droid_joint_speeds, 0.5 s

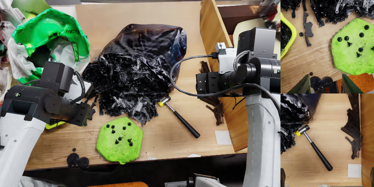R joints -13 78 99 -84 -6 -11, 278 -272 305, 46 -1 -89, -2 -100 0, 98. L joints -14 77 83 -79 2 8, 259 150 229, 28 -10 -96, -39 -92 -2, 37. Camera 15 -33 774, 48 -3 -88, -8 -100 -2

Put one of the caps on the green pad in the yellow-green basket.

[0.00, 0.00, 0.00, 0.00, 0.00, 0.00, 0.00, -0.36, 0.26, -0.45, 0.49, 0.02, 0.00, 0.63]
